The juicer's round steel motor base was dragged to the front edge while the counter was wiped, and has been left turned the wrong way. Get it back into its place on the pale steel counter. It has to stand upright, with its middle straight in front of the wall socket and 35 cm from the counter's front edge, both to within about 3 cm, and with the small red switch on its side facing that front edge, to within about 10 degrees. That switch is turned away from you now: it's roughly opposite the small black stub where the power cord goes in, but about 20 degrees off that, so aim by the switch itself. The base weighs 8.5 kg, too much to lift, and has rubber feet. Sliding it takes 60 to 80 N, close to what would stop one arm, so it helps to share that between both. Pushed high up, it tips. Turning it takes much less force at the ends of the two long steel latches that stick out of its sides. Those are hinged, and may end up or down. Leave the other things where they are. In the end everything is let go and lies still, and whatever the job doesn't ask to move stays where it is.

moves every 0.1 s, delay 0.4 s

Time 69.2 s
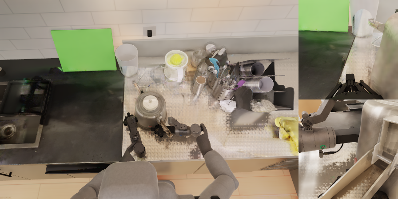C562 R495794354402518510510500599000e581751277 L459794381469517594595500531000e425769265

R496475534505508504500e498495511 L532484509504507496500e514500503
R495473537505507505500e495495513 L528486510503505496500
R495475531504505504500 L545479517505508495500e521499510
R492467545506507506500e490495519 L529484514504505497500e516499507
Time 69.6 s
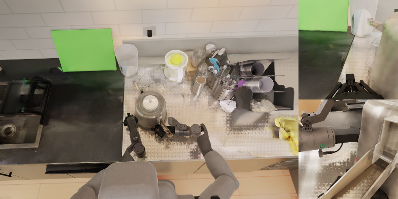C562 R496794355402519512512500599000e582751277 L460794381471517594595500530000e423769265

R494474534505505505500e493494517 L545477521506508495500e524498512
R491468546506507506500e489493522 L535478519505506496500e518497512
R491469541506505505500e489494520 L530481518504504496500
R490469544506506505500e487494521 L550472530507508494500e529496520
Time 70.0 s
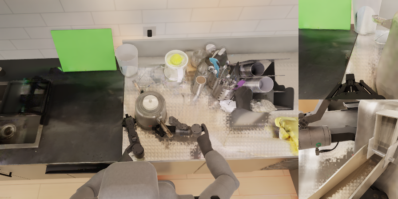C562 R497796354403520511511501599000e582751278 L462795382471517594596500529000e423768265

R490471540505505504500 L533477522506505496500
R500500500500500500500 L500500500500500500500
R500500500500500500500 L500500500500500500500
R495494509 L510495503
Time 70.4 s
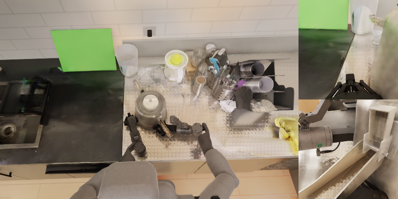C562 R499797356403520510511502599000e581750279 L460796382469518593595501532000e424768267

R494492505 L506496500
R499500498 L500500498
hold
hold
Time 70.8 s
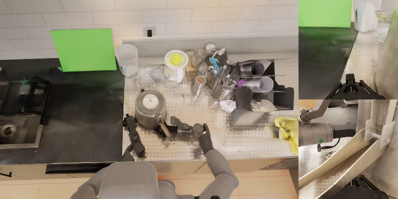C562 R499796358403519512512501599000e581751279 L461796382469519593595500531000e424768267

hold
R496502494504498498500 L497500501501500499500
R493503489509496497500 L494500502501500497500
R489503489510495497500 L494500505501499497500
R488503492510495497500 L496501507500499497500
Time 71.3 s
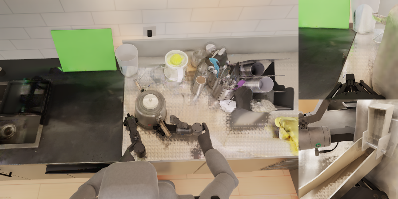C562 R498796357403520512512500599000e581750279 L461796382470518593595500531000e424768267

R491501495506497499500 L499500506
R494498501 L503498504501501498500
R497498505501501501500 L507499502e506502497
R497498504 L506499501e506502496
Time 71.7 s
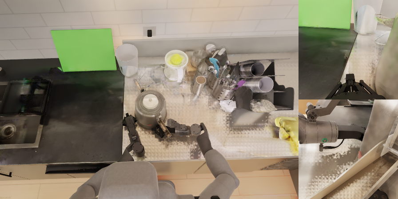C562 R495798354403523509506487599000e582751279 L459797384470519593595497532000e424768267

R498497504 L505500501500501499500
R498496505501501501500 L505498502
R498495504 L504498501
R498495504 L506497502501502499500
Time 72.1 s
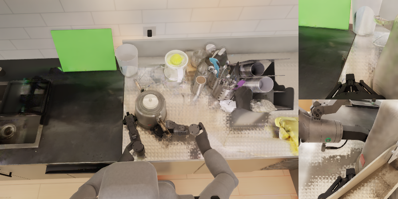C562 R494797355403523510507486599000e581751279 L461796384471519594595495530000e425768267

R498494505502501501500 L509496502
R498494505 L509496502
R498494505 L509496502
R498494505 L509496502
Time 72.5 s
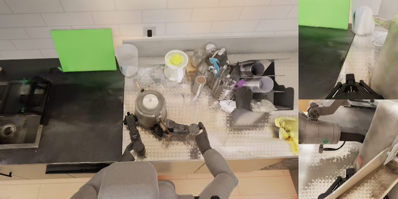C562 R494797356403522510507485599000e581751279 L461796384471519594595494530000e425768267

R498494505 L509496502
R498494505 L509496502
R498494505 L509496502
R498494505 L509496502
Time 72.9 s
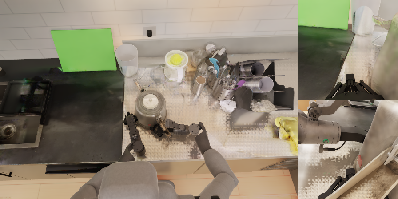C562 R494797356403523511507485599000e581751279 L461796384471519594595494530000e425768267

R498494505 L509496502
R498494505 L509496502
R498492509 L511495504501503499500
R498491511502502502500 L513494504501503498500
R497489513502503502500 L515493504502503498500
R497487515502503503500 L517492504502504498500
R497486517502504503500 L519491505502505498500
R497484519503504503500 L524490506502506498500e505499505
R497482521503505503500 L523490505502505498500
R496481522503505503500 L531487508502507497500e508498507
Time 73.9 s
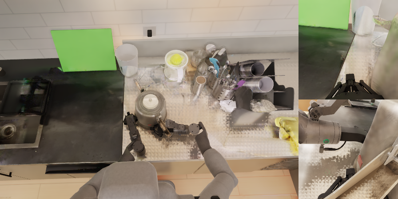C562 R494797356403522510506485599000e581751280 L461796384471518594595494530000e425768267

R496479524504506504500 L526488507502506497500
R496478526504506504500 L539483511503508496500e510498510
R496476528504507504500 L529485507503506497500
R496474529505507505500 L543480512504509496500e511497511
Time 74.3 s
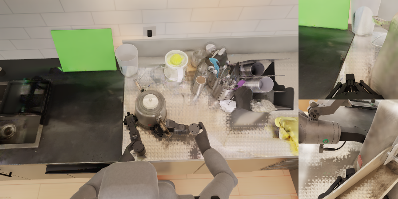C562 R494797356403522510506485599000e580751280 L459797383470519594595495531000e425768267

R496474531505507505500 L531484510504506497500
R497474532505506505500 L543479516505509496500e513496514
R497474534505506505500 L532483514504507497500
R497474537504506505500 L547477521505509495500e516495519
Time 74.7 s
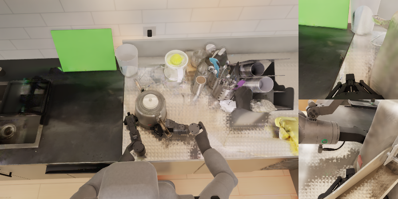C562 R494797356403523510507485599000e580751280 L461797384471519594595494531000e425768267

R497474539504507505500 L531481516504506497500
R498475540504507505500e491496515 L546474524505508495500e517494521
R496477546504507504500e484495522 L532479518504505497500
R494478541504506503500 L545473526505508495500e517492523
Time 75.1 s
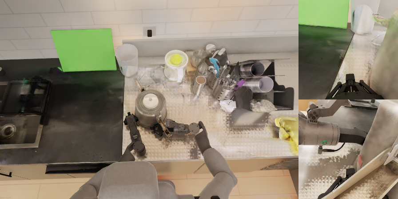C562 R495796357403522509506484599000e580750280 L461798384471520593595495531000e426768268

R500500500500500500500 L500500500500500500500
R500500500500500500500 L500500500500500500500
R496496506 L495502497
R496495503 L493505496
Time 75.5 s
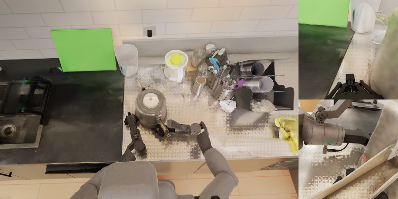C562 R497797357403522509505485599000e581750280 L459800383469521593595496532000e425768268

R499500498e501500499
hold
hold
R500500497498501500500 L497494499500501501500
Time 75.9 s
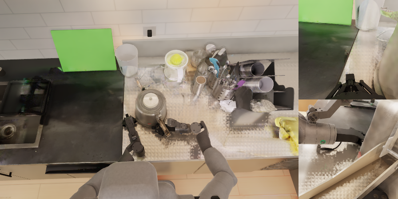C562 R496797357403522509506485599000e580750281 L459800383469521593594496533000e424768266

R500499495496503501500 L494489499501503502500
R496499494496504502500 L493487511502508503500
R493499495496505503500 L495487522502512504500
R491499496495506503500 L498489528503514502500
R490499497494508503500 L503492530503516501500
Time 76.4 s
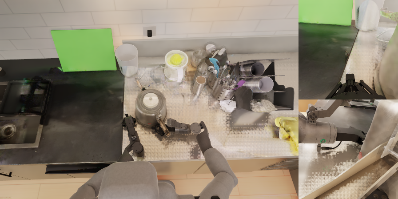C562 R496796356403522511509488599000e581751279 L457797383472520594596498529000e420768267

R490499499494508503500 L505496528502515501500
R492500500495506503500 L506498524501513501500e494495508
R495499501497503502500 L505499514500508500500e499498504
R494501500 L501500509500503500500
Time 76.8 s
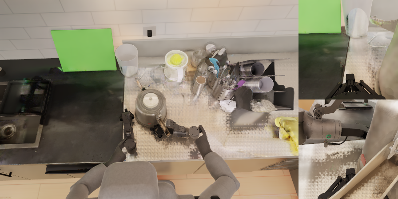C562 R493796356404519519518495598000e582752275 L458795393490517598599499510000e414766269

R493502502499501500500 L505501509500502501500
R495500504500502500500 L508500506500502500500
R498496505 L512498502
R499496503 L508498500500502499500
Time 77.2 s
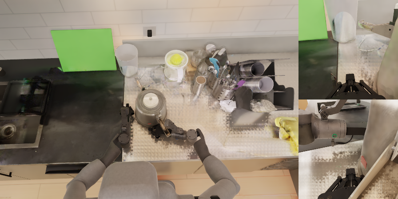C562 R491797356404517523524500597000e582753273 L461794399502516599600500497000e412764272

R499496504501501501500 L507498500
R499496504 L507499500500502500500
R499496504 L509498500
R499497503 L508498499
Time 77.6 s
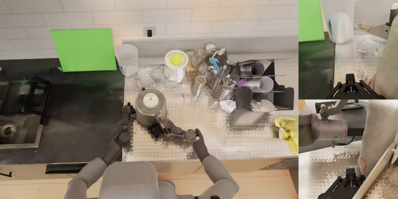C562 R490796357405518525525500597000e582754273 L464794400505516599600500495000e413763273

R499496504501501500500 L511498499501502499500
R499496504 L514497499501503498500
R500496504 L514497499501503498500
R500496504 L514497499500503499500
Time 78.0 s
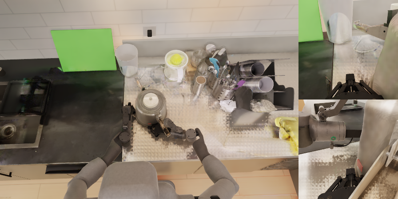C562 R491796358405517526526500596000e582754273 L464794401505516599600500495000e413763273

R500496504 L514497498500503499500
R500496504 L514497498500503499500
R500496504 L514497498501503498500
R500496504 L514497499501503498500
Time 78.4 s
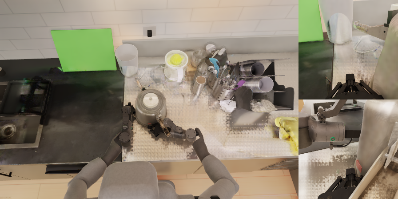C562 R490796358405517526527500596000e582753273 L464794401505516599600500495000e413763273

R500496504 L514497499500503499500
R500496504 L514497499
R500496504 L514497498500503499500
R500496504 L514497498501503498500
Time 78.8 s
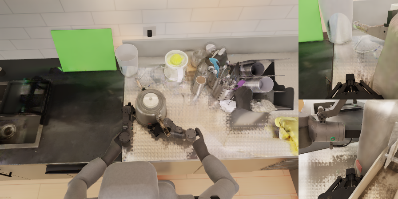C562 R490796358405517526527500596000e582753273 L464794401505515599600500495000e413763273

R500496504 L514497499501503498500
R501494508502501501500 L518496500501503498500
R502492511502502502500 L520496499500504498500
R502490513502503502500 L523494498500505498500
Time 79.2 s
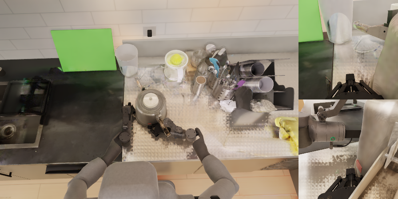C562 R490796358405517526527500596000e581753273 L464794401505516599600500495000e413763274

R502488516502504501500 L526493498501505498500
R503487518503504501500 L528492497501506497500
R504485521503505502500 L531492497502506497500
R504483523503506502500 L533491497502507497500
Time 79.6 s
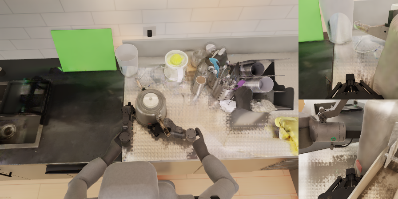C562 R490796358405517526526499597000e581754273 L464794401505516599600499495000e413763274

R504481525504506503500 L536490496502507497500
R505479528504507503500 L543489496501509496500e510502502
R506478530504507503500 L547488497502509496500e512502503
R506476533505508503500 L543488497502508496500
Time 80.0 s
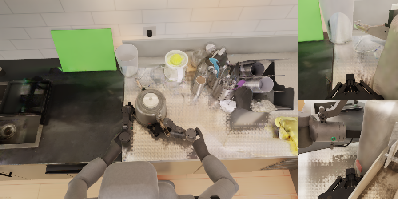C562 R490796358405517526526499597000e581753273 L463794401504515599600499496000e413763273

R507474535505508503500 L564483495503512494500e516503505
R507474536505508503500 L545486497502509496500
R508472540505508504500e495499509 L563483497503512494500e517502506
R508475538505507504500 L545486499502508496500
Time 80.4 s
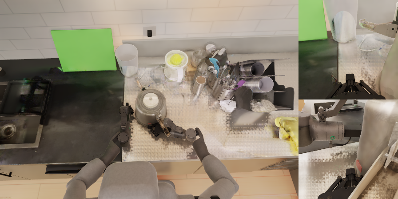C562 R491796359405517526526499596000e582753273 L462795400504516599600500496000e412763273

R510470549506509504500e491498515 L569481500503512494500e522502509
R507473540505507503500 L547485502503508496500
R509465557507510505500e489498518 L566481503504511494500e523501510
R506471541505507504500 L548484503503508496500
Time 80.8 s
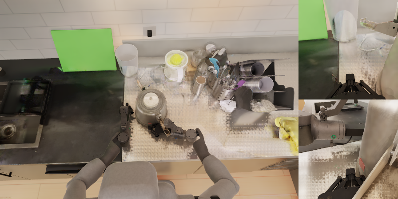C562 R492796359405517526526499596000e582753273 L464794400505516599600499495000e412763273

R500500500500500500500 L500500500500500500500
R500500500500500500500 L500500500500500500500
R498493509 L517496495501504498500
R497492506 L511497495
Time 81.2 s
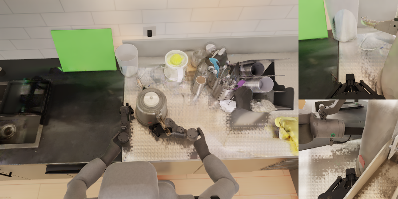C562 R493797360405519525526500597000e581753274 L463795401503517599600500497000e413764273

R497499498 L501500498e499500498
hold
hold
hold
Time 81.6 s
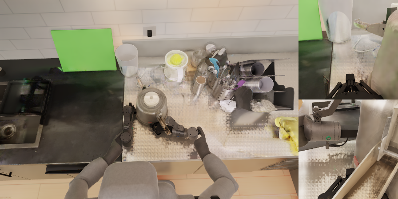C562 R493796361405518527527499596000e581753274 L465795400504516599600499496000e414764274

R498499498500502501500 L499499500500499500500
R497497497500504502500 L497498500
R497497498500505502500 L498497500500498501500
R497496501500505503500 L498497501500497501500
R499496503500503502500 L504497501
R499496505 L508496502501501500500
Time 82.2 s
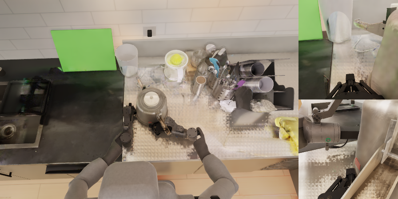C562 R492796360406517529530499595000e581754273 L465794400504516599600498496000e414764273

R500493508501501501500 L510496501501502499500
R501492509502502501500 L514494500501503498500
R501494507 L514494500501503498500
R502492509 L517493500501503498500
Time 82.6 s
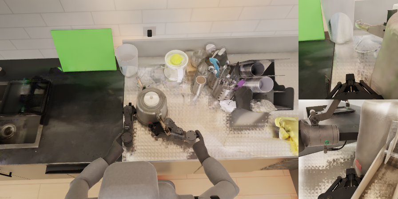C562 R492795361407515534534500594000e582754271 L464794400501516599600500499000e415764274

R502491510502502501500 L519492500501504498500
R503490512502503502500 L522491500501504498500
R503489512502503502500 L522491500502504498500
R503488514503503502500 L525490499502505497500
R504487516503503502500 L527489499502505497500
R504485517503504502500 L529488499502506497500
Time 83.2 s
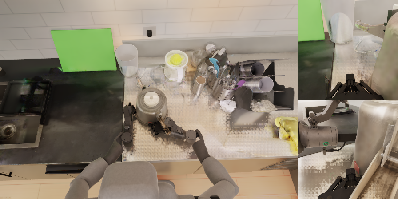C562 R492794362407514534534500594000e581754271 L464794400501516599600500499000e415764274

R504486517502504502500 L529488499502506497500
R504486517502504502500 L529488499502506497500
R504486517503504502500 L529488499502506497500
R504486517503504502500 L529488499502506497500
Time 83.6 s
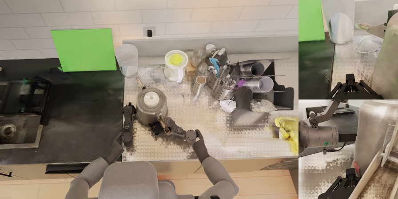C562 R492794362407514534534499594000e581755271 L464794400501516599600500499000e415764274

R504486517503504502500 L529488499502506497500
R504486517503504502500 L529488499502506497500
R504486517502504502500 L529488499502506497500
R504486517502504502500 L529488499502506497500
R505484520503505502500 L532487500502506496500
R506482523504505502500 L534486500502507496500
R507480525504506502500 L536485500502507496500
R507478527504506503500 L539484499503508496500
R508476529504507503500 L541483499503508496500
R509474531505507503500 L543482499503508495500
R510472533505508503500 L545481498503509495500
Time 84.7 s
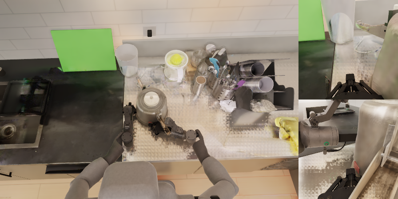C562 R492794362407514533534499594000e581754271 L464794401501516599600499499000e415764274

R510471535506508504500 L547480498504509495500
R511471536506508504500 L548480499504509495500
R511471537506508504500 L548480500503509495500
R511471536505507504500 L547481501503509496500
R510471535505507504500 L546483501503509496500
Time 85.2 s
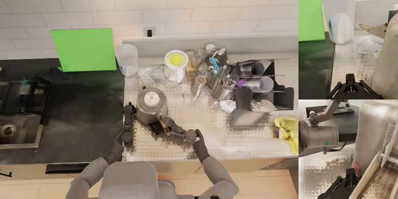C562 R492794362407514534534499594000e581754272 L465793401501515599600499499000e416764275

R509471534505507504500 L545484500503508496500
R508472533505506504500 L545485500503508496500
R509472534505506504500 L551484502503509496500e515498510
R510472536505507504500 L554483503503509496500e516497512
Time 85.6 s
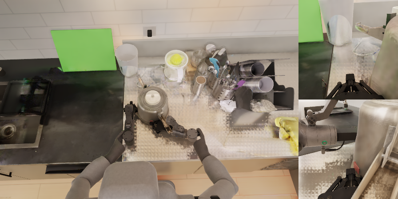C562 R494794365407514535535499594000e581754273 L467792402501515599600498499000e417764275

R511472537505508504500 L548483504502508496500e515497511
R509472535505508504500 L576476504504513494500e522497515
R510472536505508504500 L546480502504508496500
R511473535505508504500 L565477503504511495500e518497513
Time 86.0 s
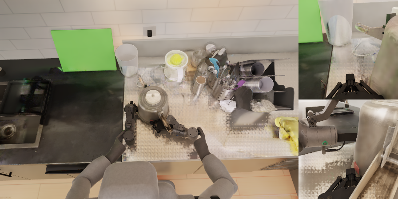C562 R494794365407514533533499594000e580754274 L460794402497515599600500503000e418763276

R511473536504508504500 L547480503503508496500
R512473536504507503500 L565476504504511495500e518496515
R512474537504507503500 L547480504504508496500
R500500500500500500500 L500500500500500500500
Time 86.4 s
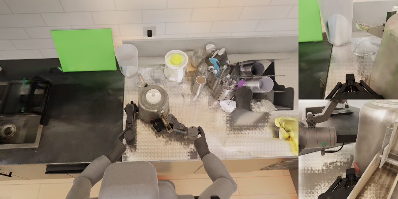C562 R495793366407513533533498594000e580754275 L464794403499516599600499502000e419763276

L500500500500500500500
R500498499 L511496497
L507496497
L499501498e498500499
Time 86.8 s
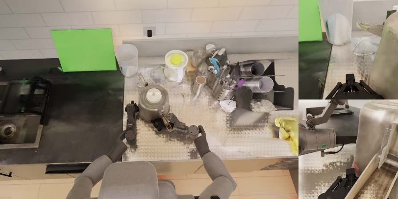C562 R496793368407514533533499594000e580754276 L466794403499516599600499502000e420763277

hold
hold
hold
hold
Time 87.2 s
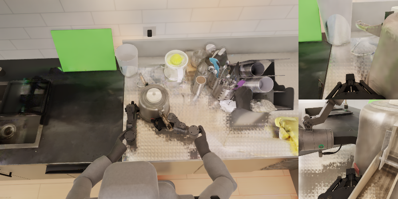C562 R496793368407513533533499594000e580753275 L468793402501515599600498499000e419764276

R513501494 L490497495
R527502487 L480494490
R532504484 L476495488
R532502484 L478491486
R533500485499500499500 L479489485
R533500487499501499500 L480489485499500501500
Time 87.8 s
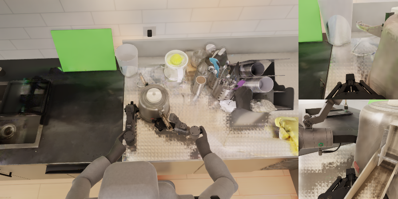C562 R502793364407513533534499594000e584752272 L464792400501515599600498499000e414763274

R532499487500502499500 L482488485498500501540
R533498487499503499500 L483485484498499501540
R533498488499503498500 L484485484499499501540
R534497491499503498500e514491481 L485485483499500500540
